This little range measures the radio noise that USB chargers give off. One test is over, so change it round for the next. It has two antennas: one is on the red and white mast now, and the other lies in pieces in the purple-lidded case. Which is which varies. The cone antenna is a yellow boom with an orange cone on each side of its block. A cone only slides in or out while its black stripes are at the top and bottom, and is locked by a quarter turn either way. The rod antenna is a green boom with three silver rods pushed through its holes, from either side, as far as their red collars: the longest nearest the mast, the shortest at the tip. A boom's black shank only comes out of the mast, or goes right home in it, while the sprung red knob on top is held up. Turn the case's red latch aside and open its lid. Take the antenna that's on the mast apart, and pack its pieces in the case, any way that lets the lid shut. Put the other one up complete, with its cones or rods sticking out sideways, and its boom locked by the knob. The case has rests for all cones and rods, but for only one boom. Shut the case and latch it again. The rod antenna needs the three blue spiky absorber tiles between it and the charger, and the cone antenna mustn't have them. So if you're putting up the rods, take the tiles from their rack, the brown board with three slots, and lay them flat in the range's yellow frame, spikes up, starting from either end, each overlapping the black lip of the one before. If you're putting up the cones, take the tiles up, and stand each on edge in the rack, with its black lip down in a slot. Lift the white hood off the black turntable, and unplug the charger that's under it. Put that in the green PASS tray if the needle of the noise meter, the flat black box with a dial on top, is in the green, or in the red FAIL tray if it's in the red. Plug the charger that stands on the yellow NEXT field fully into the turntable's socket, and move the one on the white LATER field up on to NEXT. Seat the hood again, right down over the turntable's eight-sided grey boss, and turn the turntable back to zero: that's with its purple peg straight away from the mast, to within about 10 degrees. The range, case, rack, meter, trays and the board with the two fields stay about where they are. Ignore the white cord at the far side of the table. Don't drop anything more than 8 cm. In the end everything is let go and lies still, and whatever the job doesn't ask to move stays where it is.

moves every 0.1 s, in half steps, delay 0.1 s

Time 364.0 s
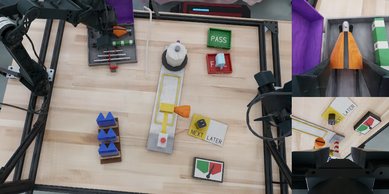C574 R581682290446582478535498406041 L472734389556581513509509401042

L500500500500500500460
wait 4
L499460497
L499420497
L500438500
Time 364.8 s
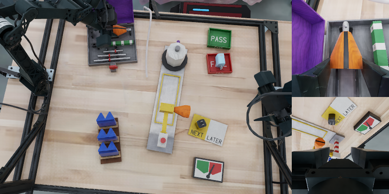C574 R581682290446582478535498406041 L472729389556582513509509401042

L500480500
hold
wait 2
L504500493
L517498480498502499490
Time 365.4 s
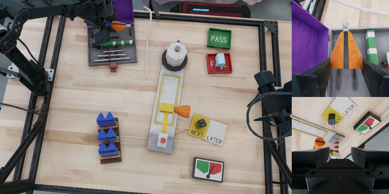C574 R581682290446582478535498406041 L472724389556582513509510401042

L533494464497504501490
L550490444498506503490
L561486427498508503490
L567486408498510503490
